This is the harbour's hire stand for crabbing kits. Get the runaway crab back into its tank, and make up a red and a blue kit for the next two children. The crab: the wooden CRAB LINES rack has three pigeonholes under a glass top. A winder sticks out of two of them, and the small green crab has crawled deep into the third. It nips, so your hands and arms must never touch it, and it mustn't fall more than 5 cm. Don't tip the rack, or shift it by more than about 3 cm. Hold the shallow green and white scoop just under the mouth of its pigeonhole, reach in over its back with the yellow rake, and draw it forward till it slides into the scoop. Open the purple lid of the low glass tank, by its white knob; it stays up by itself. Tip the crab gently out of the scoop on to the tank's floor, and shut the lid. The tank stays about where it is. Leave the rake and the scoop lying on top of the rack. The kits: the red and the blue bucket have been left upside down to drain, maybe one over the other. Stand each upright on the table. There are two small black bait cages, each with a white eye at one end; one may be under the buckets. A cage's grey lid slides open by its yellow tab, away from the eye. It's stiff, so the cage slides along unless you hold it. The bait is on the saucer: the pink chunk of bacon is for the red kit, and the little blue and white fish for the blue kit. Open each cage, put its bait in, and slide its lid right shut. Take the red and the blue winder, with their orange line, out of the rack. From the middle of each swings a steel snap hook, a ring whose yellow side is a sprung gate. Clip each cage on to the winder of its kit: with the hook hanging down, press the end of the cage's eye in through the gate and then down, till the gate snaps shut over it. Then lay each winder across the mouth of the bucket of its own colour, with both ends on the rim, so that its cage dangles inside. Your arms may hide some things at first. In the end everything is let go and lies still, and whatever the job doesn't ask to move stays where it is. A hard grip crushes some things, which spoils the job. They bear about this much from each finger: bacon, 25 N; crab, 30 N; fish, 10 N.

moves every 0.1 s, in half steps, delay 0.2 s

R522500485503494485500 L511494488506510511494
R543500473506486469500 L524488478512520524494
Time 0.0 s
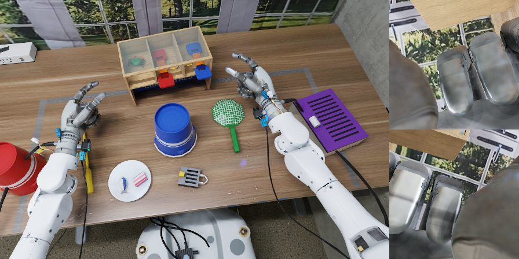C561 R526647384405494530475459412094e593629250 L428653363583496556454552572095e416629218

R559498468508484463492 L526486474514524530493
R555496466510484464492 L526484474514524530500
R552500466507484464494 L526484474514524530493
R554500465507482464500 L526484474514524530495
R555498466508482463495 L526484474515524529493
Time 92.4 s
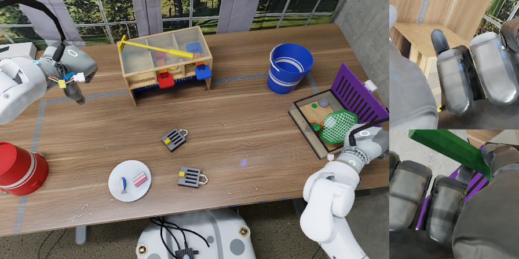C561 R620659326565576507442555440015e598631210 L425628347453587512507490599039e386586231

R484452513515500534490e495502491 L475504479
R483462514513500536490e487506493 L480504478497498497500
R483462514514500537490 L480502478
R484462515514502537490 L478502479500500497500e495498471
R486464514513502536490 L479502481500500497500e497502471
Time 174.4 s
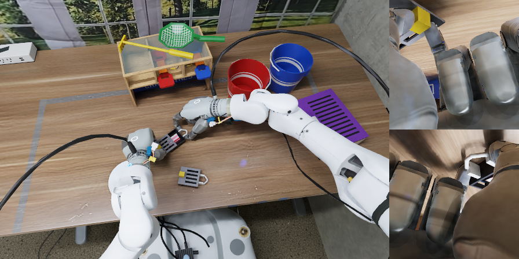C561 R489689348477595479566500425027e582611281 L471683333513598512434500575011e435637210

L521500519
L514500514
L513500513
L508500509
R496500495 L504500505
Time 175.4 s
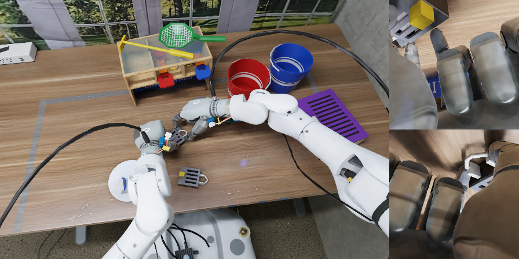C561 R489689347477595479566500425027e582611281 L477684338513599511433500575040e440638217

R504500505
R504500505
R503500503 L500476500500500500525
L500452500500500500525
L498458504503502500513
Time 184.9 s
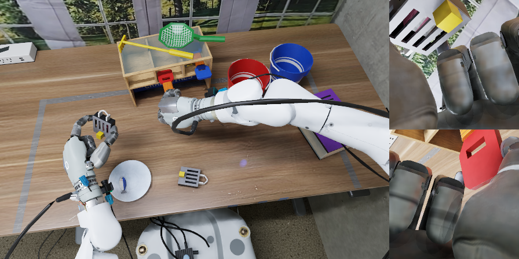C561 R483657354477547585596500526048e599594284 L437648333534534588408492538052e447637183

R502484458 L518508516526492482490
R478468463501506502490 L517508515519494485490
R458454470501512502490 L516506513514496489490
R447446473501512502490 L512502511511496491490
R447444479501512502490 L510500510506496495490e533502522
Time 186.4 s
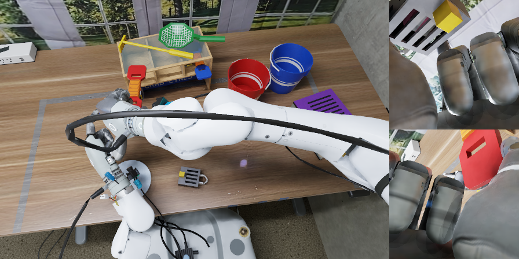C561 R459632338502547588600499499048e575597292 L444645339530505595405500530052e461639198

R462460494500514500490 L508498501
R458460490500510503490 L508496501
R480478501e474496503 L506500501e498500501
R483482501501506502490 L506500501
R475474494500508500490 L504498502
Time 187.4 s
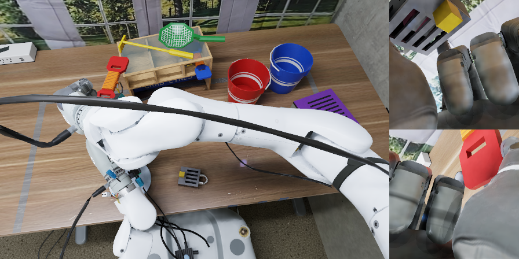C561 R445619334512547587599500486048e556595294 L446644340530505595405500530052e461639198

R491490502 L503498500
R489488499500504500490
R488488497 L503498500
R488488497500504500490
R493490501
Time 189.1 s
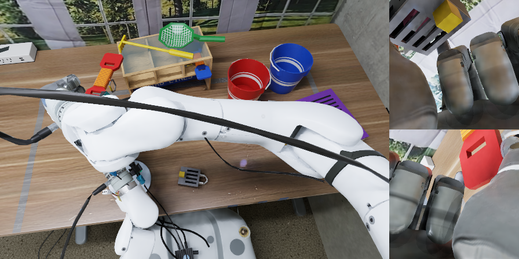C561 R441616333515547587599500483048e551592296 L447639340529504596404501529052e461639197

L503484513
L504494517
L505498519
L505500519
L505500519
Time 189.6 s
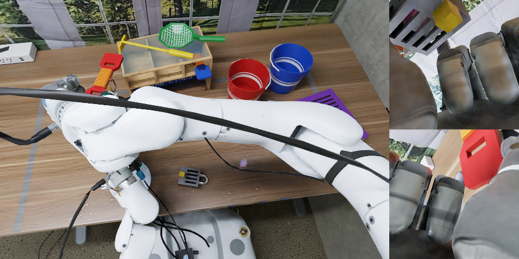C561 R441616333515547587599500483048e551592296 L447636343528505596404502528052e461639198

L504500517
L503502513
L502506512
L501510507
L501512504
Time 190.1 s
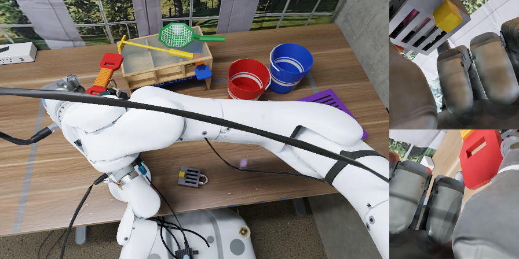C561 R441616333515547587599500483048e551592296 L447637346528506596404502528052e462640201

L501514502e509498508
L500516503e509498508
L497512503
L496506501
hold
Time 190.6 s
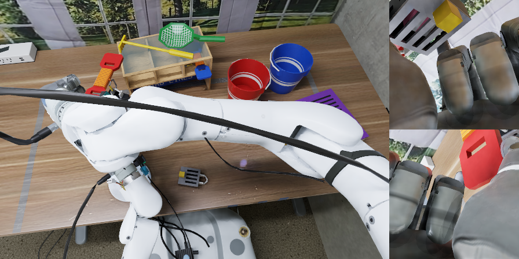C561 R441616333515547587599500483048e551592296 L448640346529505596404502529052e463639202

hold
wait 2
L498502501500500500529
L498502501500500500529
L498500501500500500523
L498500501502500499505
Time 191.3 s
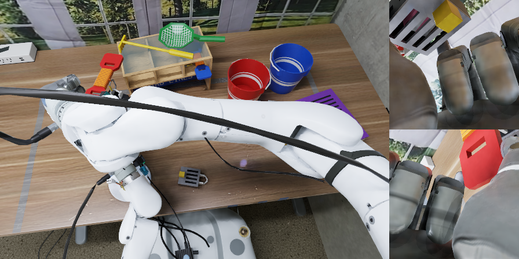C561 R441616333515547587599500483048e551592296 L448640346529505596404502529071e463639203

hold
hold
hold
Re500500500 Le492502499
L492498471
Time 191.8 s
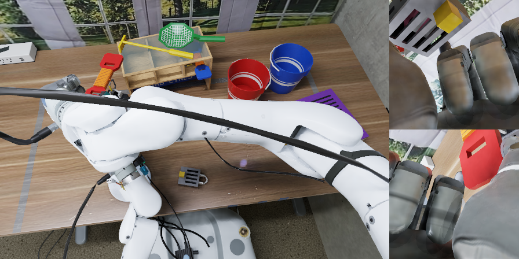C561 R441616333515547587599500483048e551592296 L448640346529505596404502529075e462639202

L488496443
L490502452
L491508453495504504500
L494504448495508507500
R521492507e523482510 L500512446488514514500
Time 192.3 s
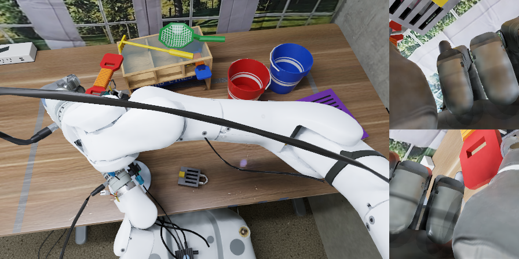C561 R441616333515547587599500483048e553591296 L446639338530505595405502530075e460639193

R541484513e543478515 L513516456486520521500e471488436
R556480522 L518514462484524525500e464486442
R558482518 L520516464483524527500
R565490520503502500490 L518516468484522525500
R567496520503504500490 L519514469486520521500
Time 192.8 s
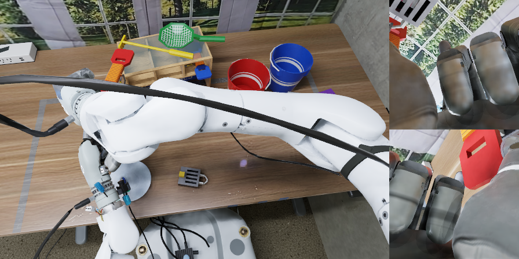C561 R452614337515547587599500483048e561588297 L449642328543522587412489546075e453637181

R554502513e556490499 L514510476490516516500
R554502516503502500490e559486496 L514508479490516516500
R562502520 L517510479489518519500
R563504518503504500490 L515510477489516519500
R562504517 L515512477488516517500
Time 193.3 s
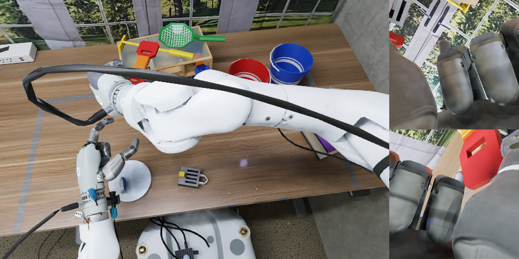C561 R467613342518545588598500480048e576587296 L453645323551538577423481561075e443633173

R563504518503504500490 L517510476488518517500
R565504520 L514508479488518517500
R561506518503502500490 L517510479489518519500
R565506520503502500490 L519510479489518519500
R563506521 L518510481490516516500
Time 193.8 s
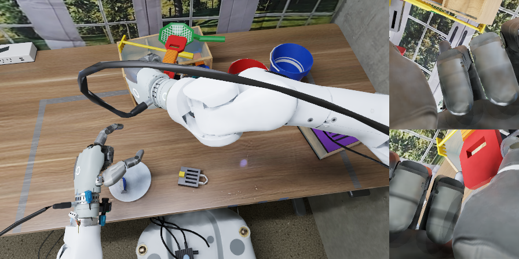C561 R483614347520543588597501477048e591586292 L457647318555554564437477574075e435630169

R562504522500504500490 L520508484490516516500
R566504524 L523510484489518519500
R563504524503502500490 L524506486489518519500
R563504524 L526506487489518519492
R564506526 L528506490489518519492
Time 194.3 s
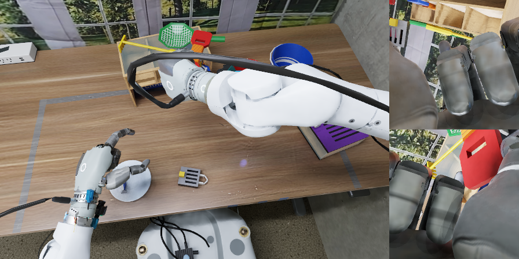C561 R499616353523541588597501475048e605583284 L463650314554568550452476584075e427627169

R563504527500504500490 L528504493491516518500
R564504528 L529504495491518518495
R565506530 L536506494490520516495
R565506533 L532504495490518516500
R563506531 L533504494491518518495
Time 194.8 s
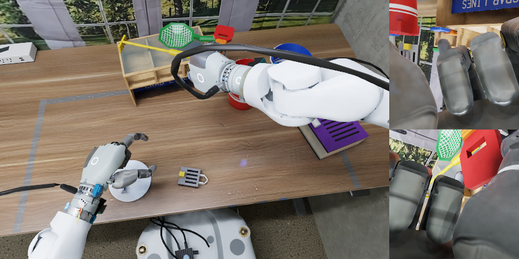C561 R514617360523541588597502474048e615578276 L469653312549580535469478593063e420625173

R566506531 L536504494491518518494
R566506531 L535504495491518518500
R565506533 L535504495491518518496
R562506532 L532504495491518518495
R559504529 L532502495491516515500
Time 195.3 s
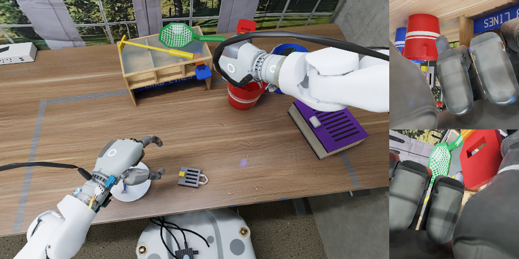C561 R529618367523541588597502474048e622573268 L476655310539590520486484598054e415625180

R539502520 L522500498495512509500
R518502509 L527502496493514511495
R504500502 L531508493490516516495
L532504495493518516500
Re499516498 L522498498496512508500
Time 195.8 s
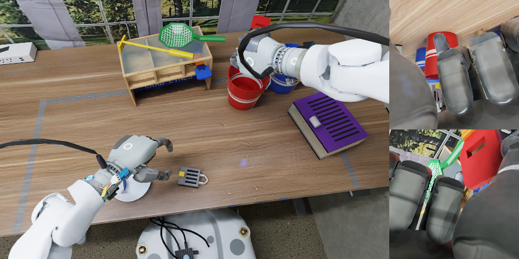C561 R537619371524541588596501473048e624571265 L482658309530595508500491600046e411625189

Re499518498 L516500497496508508495
L516506495495508509495
L522504495496510508500
L520502497495510507500
L517504496493510508500
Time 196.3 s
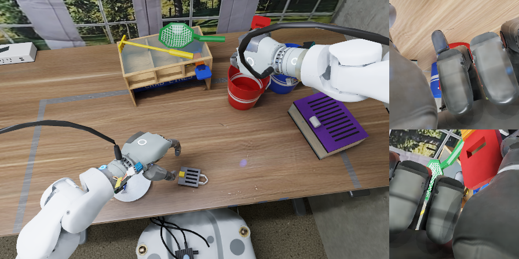C561 R537619371523541588596502474048e624573264 L486658308522597502509496600040e410626198

L516504497493510508500
L512502498497506505500
L506500498
Re499512498 L503502497
Re499512498 L503502497
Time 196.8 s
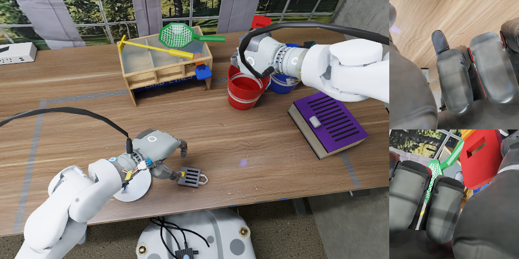C561 R538619371524541588596502473048e624573264 L489659308517599498514500599040e410626203

L503502497
L503502497
hold
hold
hold
hold
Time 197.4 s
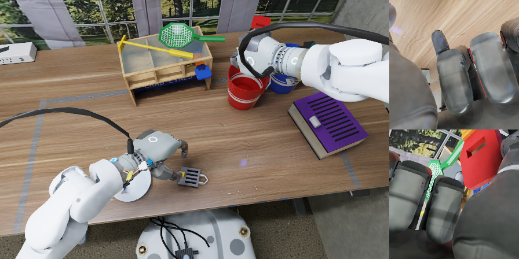C561 R538619371524541588596502473048e624574264 L489659308517598498515500599040e410626203

hold
hold
R500528500
R500554500500498497490
R499576496
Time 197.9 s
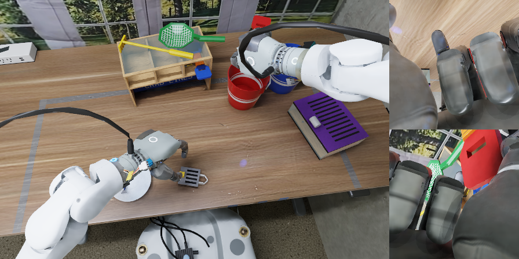C561 R538619372524540588596502473048e624576264 L489659308517598498515500599040e410626203

R498578494
R499576496
R498578494e494544492
R498576494e492546491
R501572494
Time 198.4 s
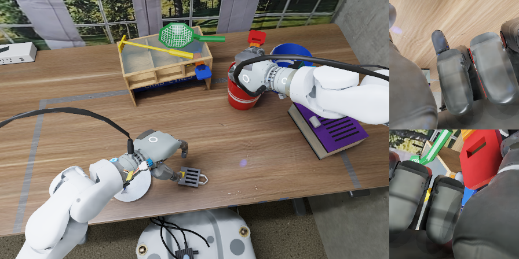C561 R538636372524540589597500474048e622582263 L489659308517598498515500599040e410626203

R502554499
R500544497
R499532496
R499528496
R497526497
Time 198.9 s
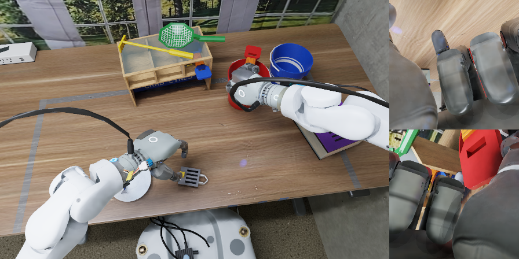C561 R538649371524540588597500474048e621589263 L489659308517598498515500599040e410626203

R497526497
R499516498498498501528e497518493
R499508498498498501528e498514494
R500500500501500502522
R503502497
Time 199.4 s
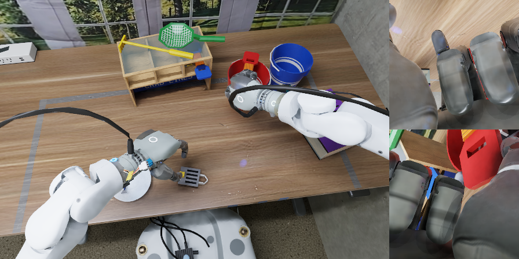C561 R537652371522541589597501475066e620592262 L489659308517598498515500599040e410626203

R502504496
R500504497
hold
R497484490
R495464481
R492450481
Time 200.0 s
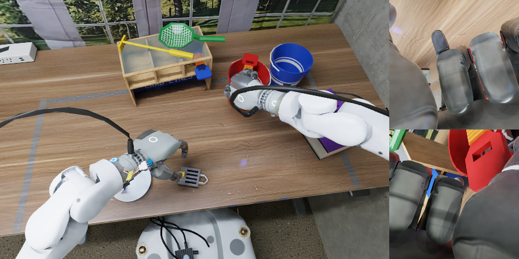C561 R538652370523541588597501475069e621591261 L489659308517598498515500599040e410626203

R492448483
R492448483
R493446482
R495464491e503496495
R497484500e499508496
